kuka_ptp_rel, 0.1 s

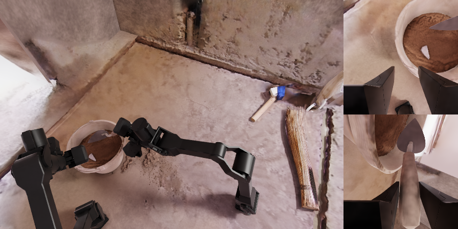R joints 3 108 82 2 9 -105, 303 170 216, 59 71 -39, -1 49 87, 23. L joints 65 54 73 -83 0 2, 169 372 244, 41 14 -90, 31 -95 -1, 32. Camera -140 -3 943, 56 -4 -83, -10 -100 -2

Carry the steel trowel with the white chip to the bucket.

R: PTP_REL {A1 0.07, A2 -1.11, A3 -0.10, A4 -1.47, A5 1.01, A6 6.71}
R: GRIP(0.0)
L: GRIP(33.1)
